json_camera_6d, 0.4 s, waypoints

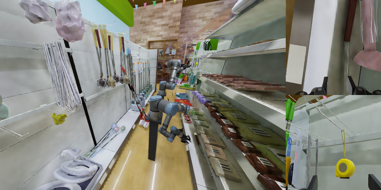R 962 -617 1720, 89 -45 3, 21 35 -91, 79. L 619 629 1116, 76 64 13, 64 -69 -33, 34. Camera 1093, 0 -93 -37
{"right": {"position": [0.962, -0.617, 1.720], "rotation": [-0.395, -0.823, -0.408, 0.211, 0.352, -0.912], "gripper": 0.079}, "left": {"position": [0.619, 0.629, 1.116], "rotation": [0.119, -0.332, 0.936, 0.644, -0.692, -0.327], "gripper": 0.034}}

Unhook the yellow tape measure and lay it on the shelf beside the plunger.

{"right": {"position": [1.062, -0.634, 1.739], "rotation": [-0.331, -0.907, -0.259, -0.247, 0.348, -0.904], "gripper": 0.078}, "left": {"position": [0.619, 0.629, 1.116], "rotation": [0.119, -0.330, 0.936, 0.644, -0.692, -0.326], "gripper": 0.034}}
